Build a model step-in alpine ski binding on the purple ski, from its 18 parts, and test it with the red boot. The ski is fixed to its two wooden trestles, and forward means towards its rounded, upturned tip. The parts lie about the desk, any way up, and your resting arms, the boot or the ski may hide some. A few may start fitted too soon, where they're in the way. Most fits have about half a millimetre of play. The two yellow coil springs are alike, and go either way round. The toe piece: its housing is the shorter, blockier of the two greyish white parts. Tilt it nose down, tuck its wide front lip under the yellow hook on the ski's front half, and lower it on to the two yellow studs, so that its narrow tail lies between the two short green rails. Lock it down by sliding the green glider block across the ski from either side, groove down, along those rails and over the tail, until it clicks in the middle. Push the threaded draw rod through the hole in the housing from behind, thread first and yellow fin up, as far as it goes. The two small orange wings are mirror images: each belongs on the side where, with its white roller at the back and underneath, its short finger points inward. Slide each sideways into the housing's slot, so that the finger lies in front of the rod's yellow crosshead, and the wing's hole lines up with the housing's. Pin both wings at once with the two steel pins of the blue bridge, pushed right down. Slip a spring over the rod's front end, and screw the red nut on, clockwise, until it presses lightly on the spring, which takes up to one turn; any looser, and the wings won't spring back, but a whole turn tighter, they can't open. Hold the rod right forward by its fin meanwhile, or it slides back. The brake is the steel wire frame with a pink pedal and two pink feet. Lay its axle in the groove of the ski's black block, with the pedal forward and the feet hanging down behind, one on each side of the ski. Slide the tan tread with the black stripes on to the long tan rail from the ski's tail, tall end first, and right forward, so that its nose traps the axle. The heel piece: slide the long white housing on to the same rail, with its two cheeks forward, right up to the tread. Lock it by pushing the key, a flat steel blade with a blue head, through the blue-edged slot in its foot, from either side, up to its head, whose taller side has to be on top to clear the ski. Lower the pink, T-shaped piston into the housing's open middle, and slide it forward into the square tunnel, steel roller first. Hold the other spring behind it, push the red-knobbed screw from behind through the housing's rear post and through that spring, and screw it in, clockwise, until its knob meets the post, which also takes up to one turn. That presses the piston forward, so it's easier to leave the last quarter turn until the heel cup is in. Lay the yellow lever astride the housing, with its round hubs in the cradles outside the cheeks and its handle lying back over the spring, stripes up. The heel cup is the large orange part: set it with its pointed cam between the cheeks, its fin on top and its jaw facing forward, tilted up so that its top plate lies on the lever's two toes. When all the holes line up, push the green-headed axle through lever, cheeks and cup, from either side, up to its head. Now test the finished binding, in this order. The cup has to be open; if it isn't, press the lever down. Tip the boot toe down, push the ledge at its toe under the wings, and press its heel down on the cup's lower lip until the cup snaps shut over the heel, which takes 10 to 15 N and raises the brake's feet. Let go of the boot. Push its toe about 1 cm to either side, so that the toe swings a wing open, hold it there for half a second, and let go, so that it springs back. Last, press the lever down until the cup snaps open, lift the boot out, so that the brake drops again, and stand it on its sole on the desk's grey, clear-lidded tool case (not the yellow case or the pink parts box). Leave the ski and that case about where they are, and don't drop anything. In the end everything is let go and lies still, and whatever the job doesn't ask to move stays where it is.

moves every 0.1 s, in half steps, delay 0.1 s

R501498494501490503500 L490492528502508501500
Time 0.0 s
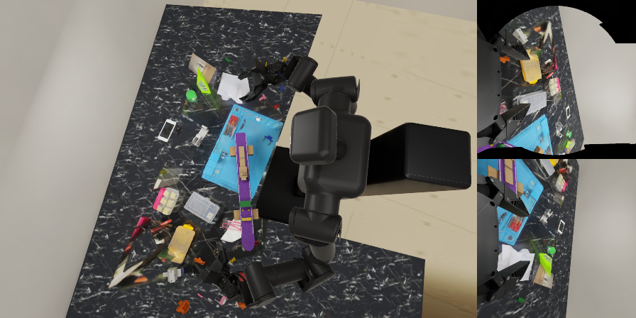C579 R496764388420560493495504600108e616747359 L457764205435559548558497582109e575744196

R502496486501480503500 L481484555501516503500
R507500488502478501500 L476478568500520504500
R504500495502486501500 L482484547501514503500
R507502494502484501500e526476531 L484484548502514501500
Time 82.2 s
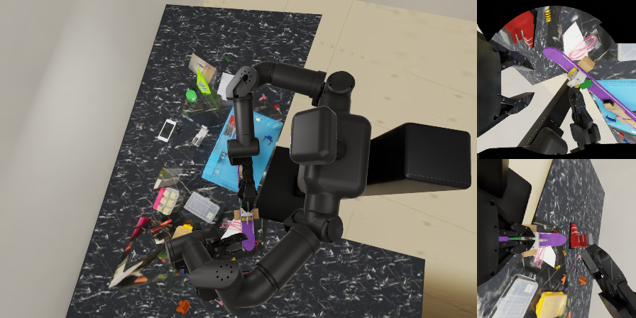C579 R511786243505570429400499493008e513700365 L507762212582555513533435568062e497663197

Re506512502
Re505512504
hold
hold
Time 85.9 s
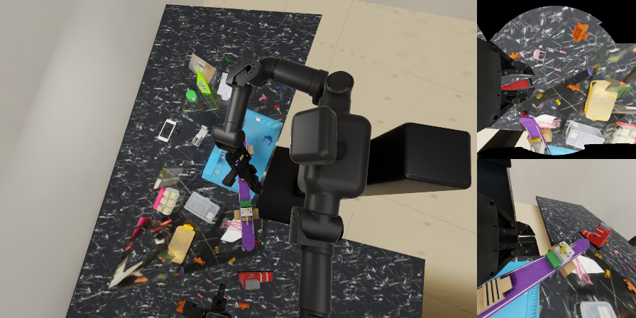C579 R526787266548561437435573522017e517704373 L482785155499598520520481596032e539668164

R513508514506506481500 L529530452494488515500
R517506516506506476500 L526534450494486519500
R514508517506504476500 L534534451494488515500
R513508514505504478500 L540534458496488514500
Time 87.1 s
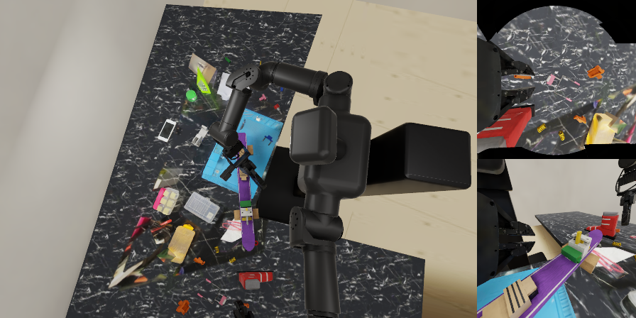C579 R531790272559550437460586532017e518709371 L498800134470595508505493600032e547665162

L514510493498498504500
L515510495
L514510497500498500500
L510508498501498503500
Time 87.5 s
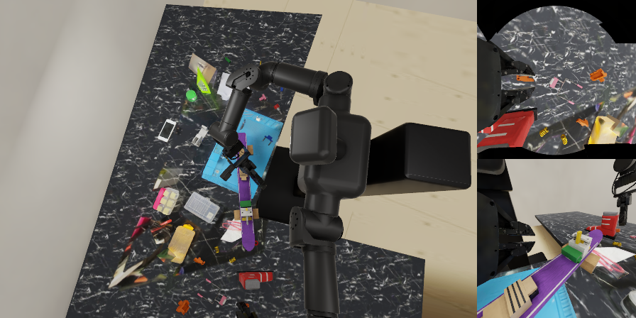C579 R531790272559550437460586532017e518709371 L500801132467594507504494600032e548666162

L510508496
L512508497500498500500
Re506512501 L510506498
Re506512501 L506506501
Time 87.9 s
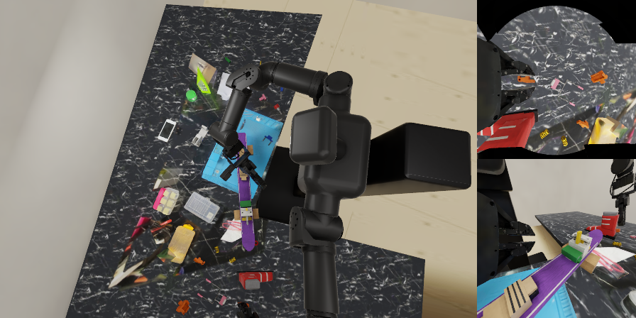C579 R532790272560550437461586532017e519709371 L501802131466594506503494600032e548667162

L504504502
L504502502
L504502502
L504502502
L504502502
L504502502
hold
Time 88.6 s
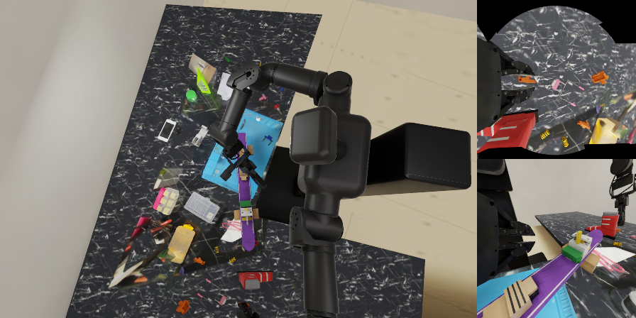C579 R532790272559550437461586532017e519710371 L502802131466594506502494600032e548668162

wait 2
L497514503
L492524503
L490524502
L492518499502500501500
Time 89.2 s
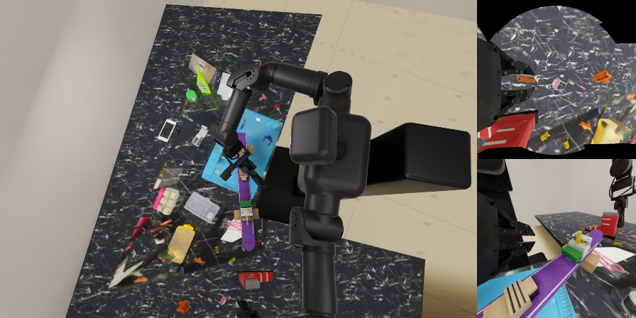C579 R532790272559550437461586532017e519710371 L501806132466594507503494600032e547670161

L494514499
L494512499
L494510499
L496510498
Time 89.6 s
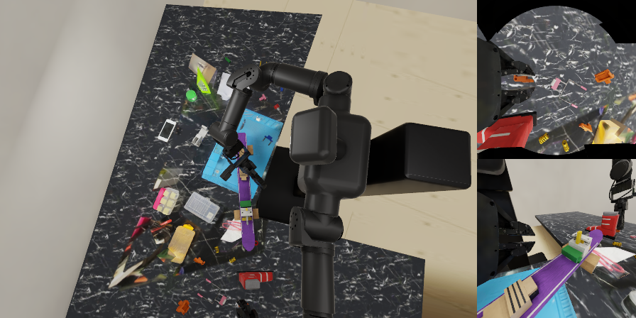C579 R532790272559550437461586532017e519710371 L500809132466594508503492600032e546673161

L496510498
L494510499
L496506498
hold
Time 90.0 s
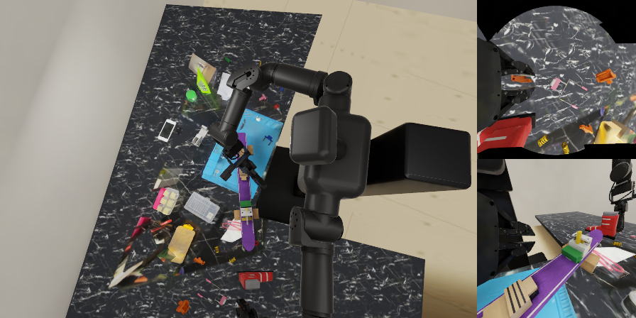C579 R532790272559550437461586532017e519710371 L499811132466594508503492600032e546675161

hold
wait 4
L498500499500500500494
L498500499500500500494
L499500502500500500488
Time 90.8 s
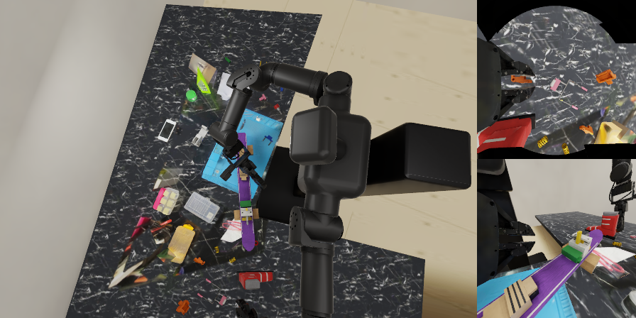C579 R532790272559550437461586532017e519710371 L499810132466594508503493600028e546675161

L501500503500500500488
L501500503500500500488
L501500503501500498489
L500500500501500498491
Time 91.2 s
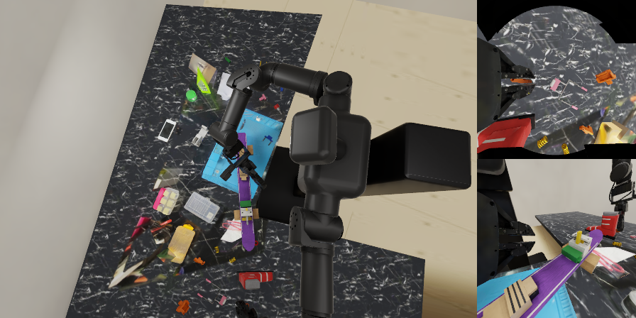C579 R532790272559550437461586532017e519710371 L500811132467594507502493600013e546675161

L497498501500500500493
L500500500500500500495
L501500503500502500495
L501500503500502500495
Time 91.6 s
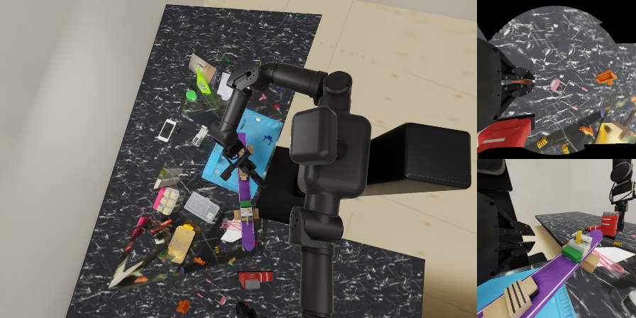C579 R532790272559550437461586532017e519710371 L499811132467594507503493600009e546675161

L501500503500500500504
hold
hold
hold
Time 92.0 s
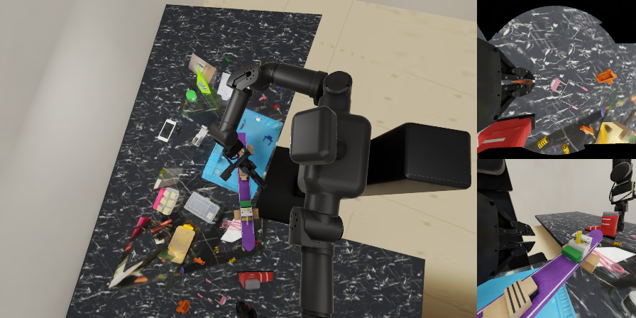C579 R532790272559550437461586532017e519710371 L499811132467594507503493600009e546672161

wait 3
L500462504
L502426510500504500500
L503406523498510499500
L508406547497516497500
L509404556497518497500
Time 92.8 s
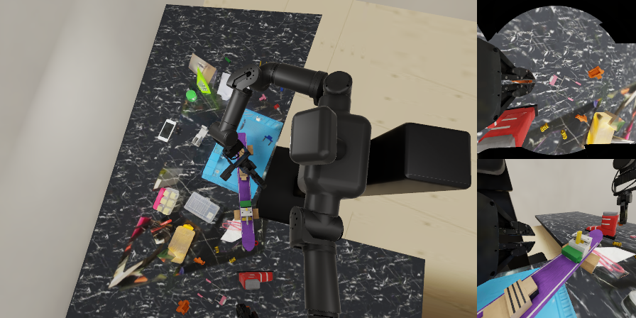C579 R532790272559550437461586532017e519710371 L501793137468594508509495599009e549658165

L510406559497518497500
L512410564497520497500
L512414568494522498500
L515424578495526496500
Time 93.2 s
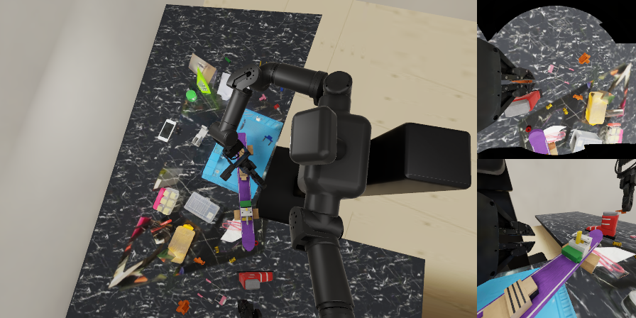C579 R532790272559550437461586532017e519710371 L503774149471595509523498597009e552639173

L516432585495528496500
L514448580495526496500
L514460569495524496500
L514466565495522496500e521464537
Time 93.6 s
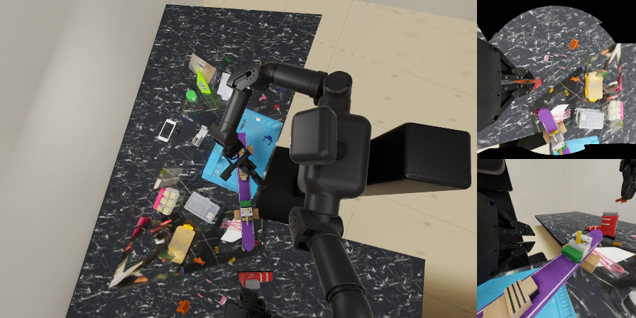C579 R532790272559550437461586532017e519710371 L506763165476596511541500591009e554626184

L508480538498512499500e517482520
L502482542498514499500
L511478557495520496500
L512474568495522496500
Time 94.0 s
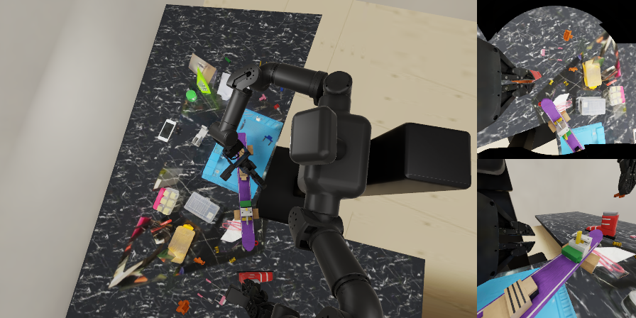C579 R532790272559550437461586532017e519710371 L508758175479597511551502586009e556621190

L509486541498514499500
L509490541496514498500
L511486557495520496500
L513482573495526496500
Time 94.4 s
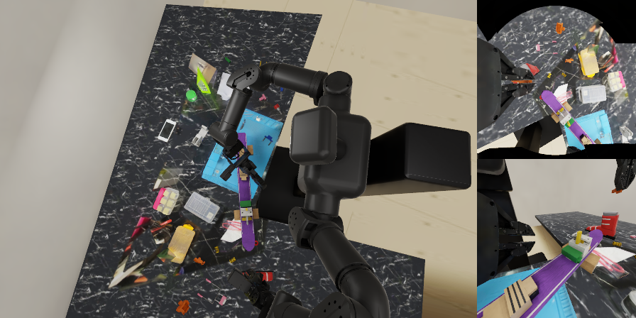C579 R532790272559550437461586532017e519710371 L510755185482598510561503579009e558616196

L510490543497516497500e517490516
L510496543497514497500e518494510
L506494561496520498500
L512492575496526498500
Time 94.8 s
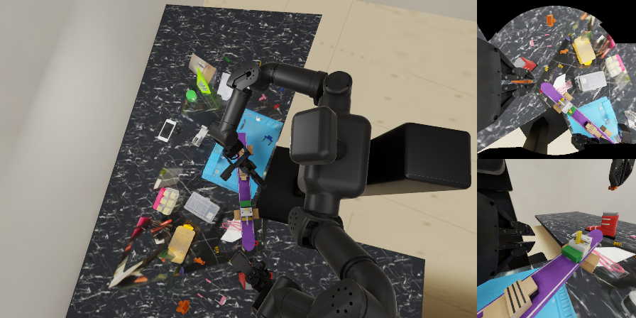C579 R532790272559550437461586532017e519710371 L512753197486599510571503570009e559614201

L507496544498516499500
L510502543497516497500
L513504557495520496500e499500502
L517506572495524496500e496502498
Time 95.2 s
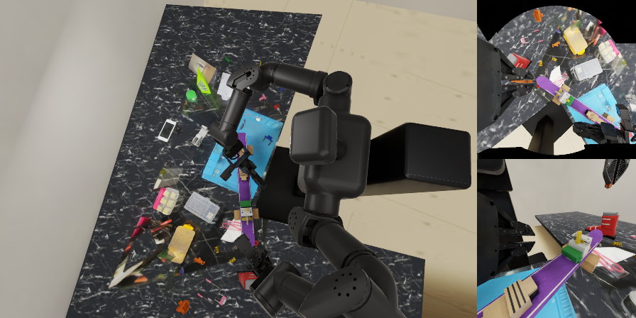C579 R532790272559550437461586532017e519710371 L515753207490599508580503560009e558612205

L504502547498516499500
L506508546496518498500
L513514557494522498500
L522518572496526494500e449508493
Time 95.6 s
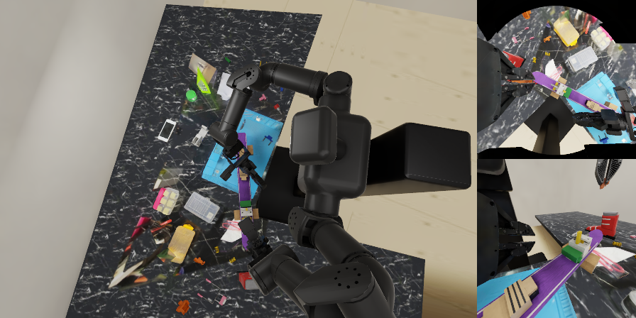C579 R532790272559550437461586532017e519710371 L516755219491599507587505549009e554612206

L512512542498516495500e472512479
L509516545499516497500
L509524556496520498500
L519530569496526494500
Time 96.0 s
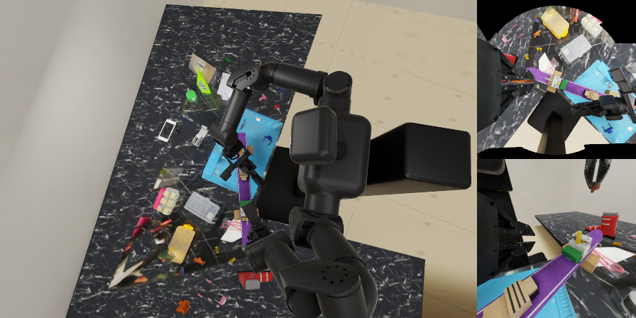C579 R532790272559550437461586532017e519710371 L518758229493600505592505538009e543614206

L515520541498516495500e436518508
L513528536498514495500e425532503
L506542546497516497500
L513552556498520495500
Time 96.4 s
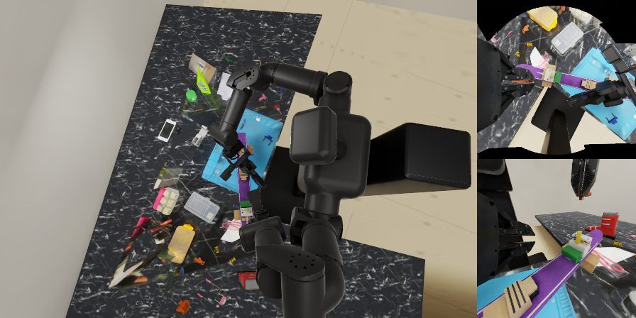C579 R532790272559550437461586532017e519710371 L520765238496600503596503528009e526619211

L513532531499512497500
L512536527499510497500e433550515
L507550535497512497500e415570527
L514562545498514495500
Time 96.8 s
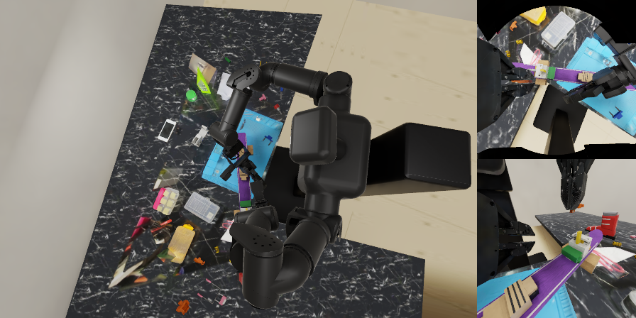C579 R532790272559550437461586532017e519710371 L521773245497600501598502519009e509629218

L510538528499510497500
L510536522500508496500e457554514
L502542525499508497500e454566511
L505544528499508497500
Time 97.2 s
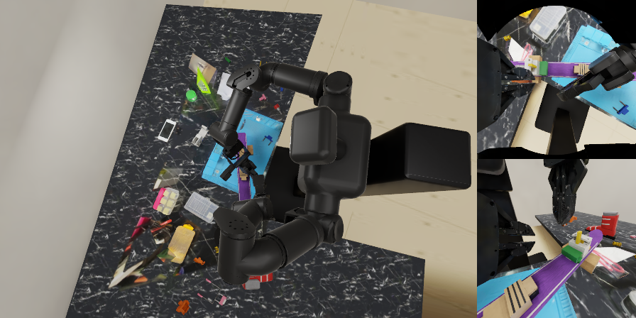C579 R532790272559550437461586532017e519710371 L523782250499600500599501512009e497641224

L505536524499506497500
L503530519498506499500e476546505
L500518511e485536485
L499514508
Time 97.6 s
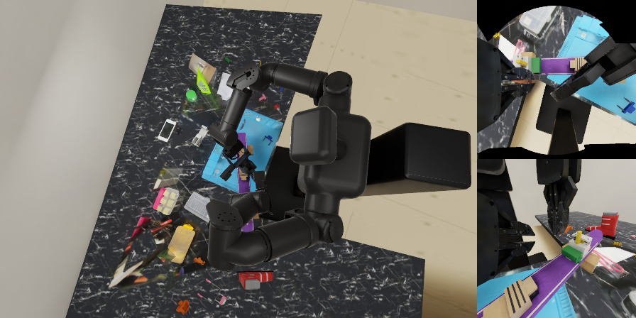C579 R532790272559550437461586532017e519710371 L524788254500600499600500508009e491650227

L494516504
L493516501
L493512501e494520482
L493512501e495520481
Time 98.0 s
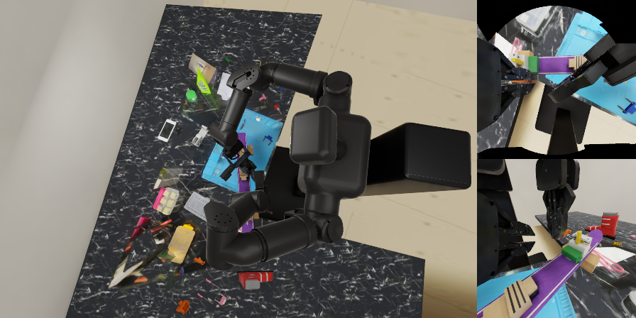C579 R532790272559550437461586532017e519710371 L523790254500600499600500508009e490654226

L494512504
L495510502
L493510501
L496506500
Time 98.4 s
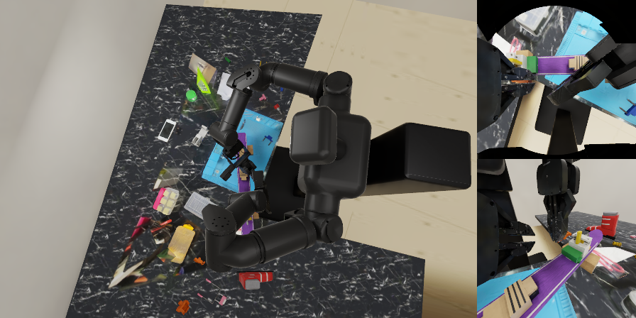C579 R532790272559550437461586532017e519710371 L522793254500600499600500508009e489657224

L497502501
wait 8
L498500499503502499500
L497500501506504501500
L494500498
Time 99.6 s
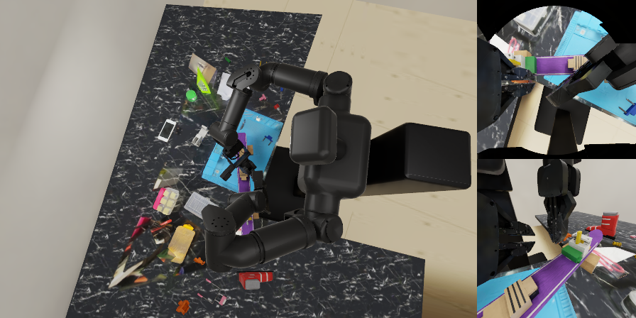C579 R532790272559550437461586532017e519710371 L521793255499600502600500506009e489657223

L497498497
L493498497
L488500497
L488500497
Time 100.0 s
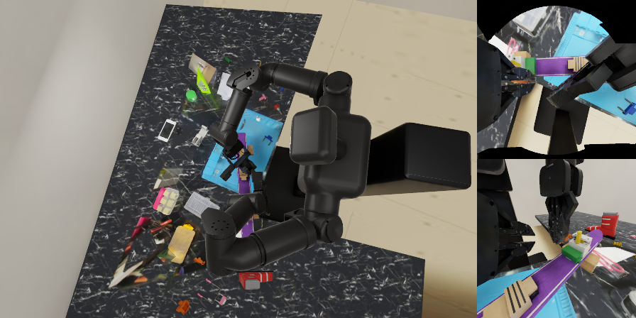C579 R532790272559550437461586532017e519710371 L520793254500600502600500506009e489657222

L488500497
L487500495
L487500495
L491498496
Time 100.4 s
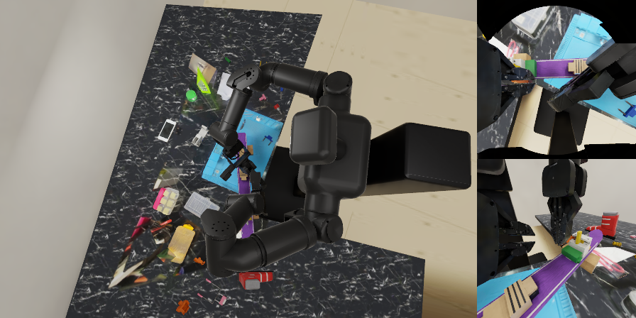C579 R532790272559550437461586532017e519710371 L519793254500600502600500506009e490656221

L494498498
L496500498
hold
hold
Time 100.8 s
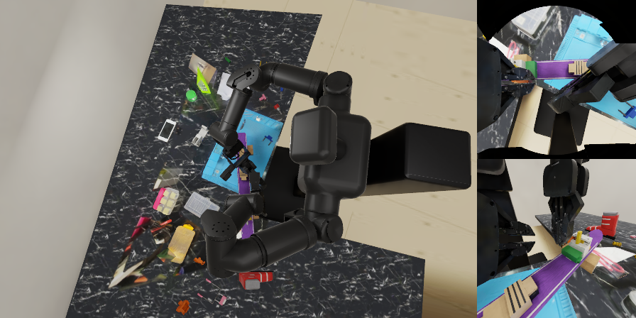C579 R532790272559550437461586532017e519710371 L518793254500600502600500506009e490656221

L494500498
L490500498
L488498497
L484498497
L486500498
L492500499
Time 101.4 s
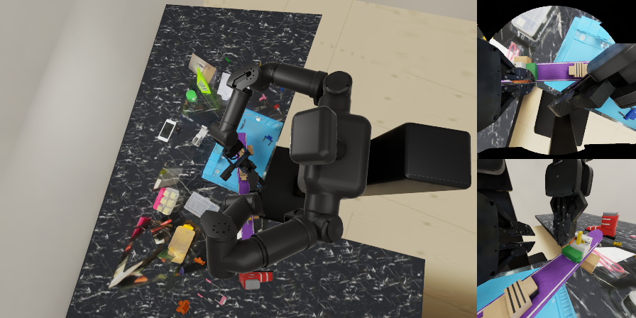C579 R532790272559550437461586532017e519710371 L516793254500600502600500506009e490655221

L494500499
L494498499
L494498499
L494500499
L496500500
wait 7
L494500499
L491500501
L493500501
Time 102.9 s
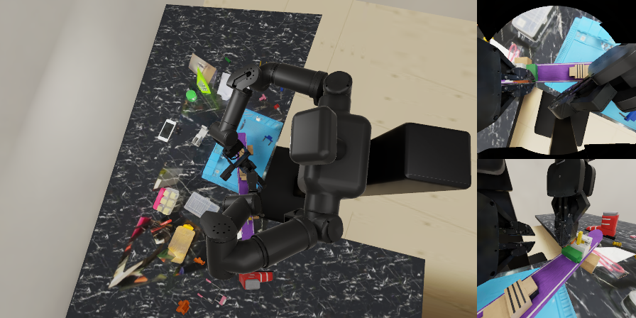C579 R532790272559550437461586532017e519710371 L515793253500600502600500506009e490655220

hold
hold
hold
L502498501
L504498502
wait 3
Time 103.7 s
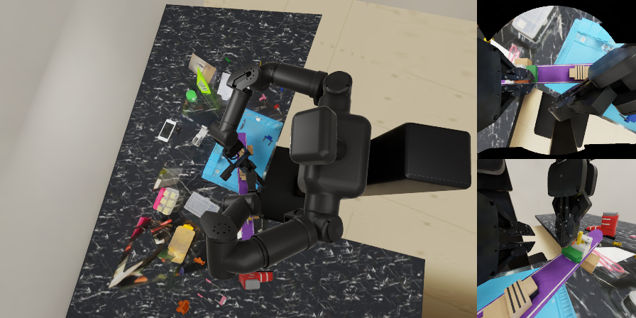C579 R532790272559550437461586532017e519710371 L515793253499600502600501506009e491655220

hold
hold
L506500501
L509500499
L507500499
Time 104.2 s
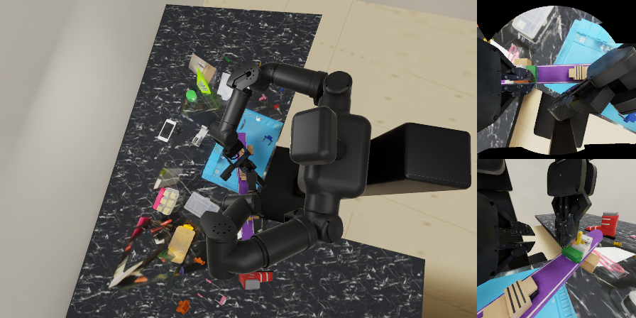C579 R532790272559550437461586532017e519710371 L515793254499600502600501506009e491655220

L508502497
L506502496
L506502496
L506502496
L506502496
L506502496
L506502496
L503500497
hold
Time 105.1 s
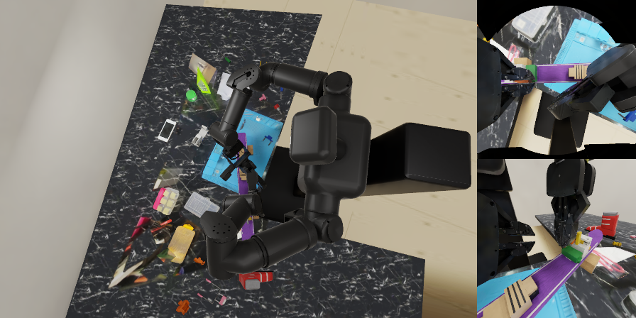C579 R532790272559550437461586532017e519710371 L515793254499600502600501506009e490655220

hold
hold
L500500500498500499514
L501500503500500500509
L498500504502500501506
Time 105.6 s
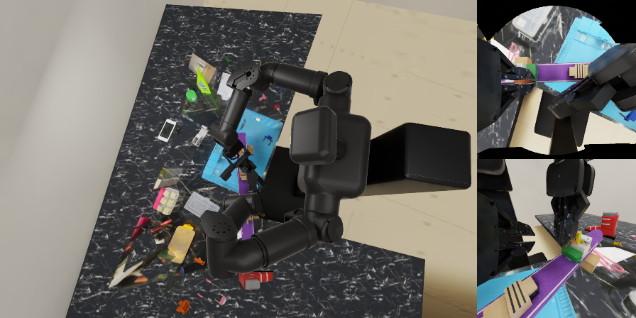C579 R532790272559550437461586532017e519710371 L516793253500600502600500506017e490655221

hold
hold
hold
hold
R503502477497512497500 L496472500500500500514
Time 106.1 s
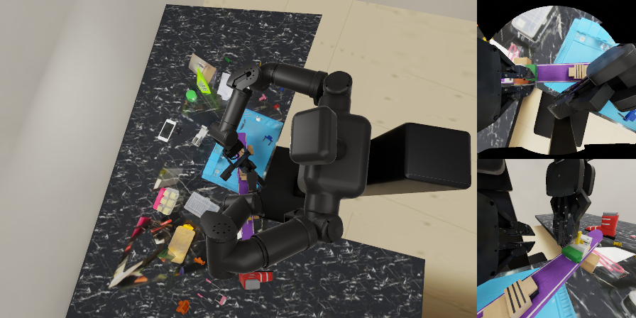C579 R532790272559550437461586532017e520711372 L516793254499600502600500507017e491653220

R507504457496524494500 L494442499500500500514
R513504464496520494500 L488446502501500503510
R511502468494518493500 L465458505500496504500
R507500462494520493500 L446460505498492506500
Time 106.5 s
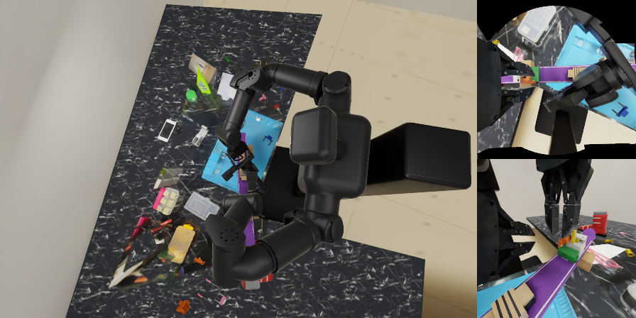C579 R532791264550547427468588535017e524716374 L514784253501600502600499508030e496645217

R513502460494522493500 L429458509499490508500
R512500457494522493500 L429460504499490508500e526470480
R513502460494522493500 L426462501499488508500e524476480
R511500459494522493500 L429464503499488506500
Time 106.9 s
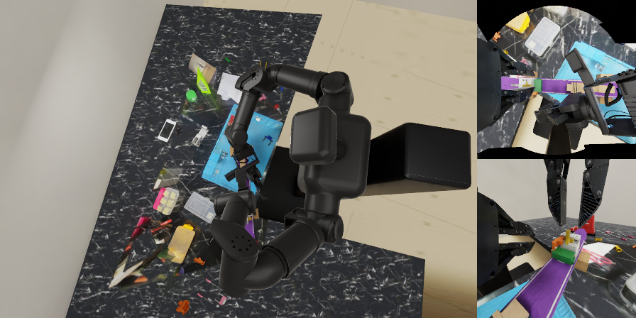C579 R533792256539543419478590536017e529722376 L501776253497600500599503515031e501639215

R513500460495522491500 L428472491499486508500
R513500460494522493500 L425478481496484509500
R513502460494522493500 L428482474497482507500
R513502460495522491500 L430488470497482507500
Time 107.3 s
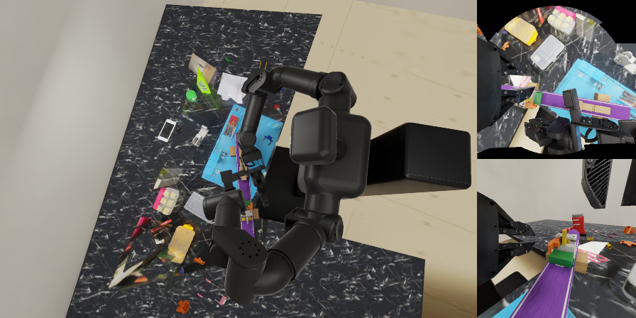C579 R534793248527538412487592536017e535729377 L488771250492600498596508525031e504636213

R513500460495522491500 L433494463496482509500
R513500460494522493500 L436496462496482509500
R513500460494522493500 L437498458497482507500
R514502458494522493500 L437502454497480507500e496516479
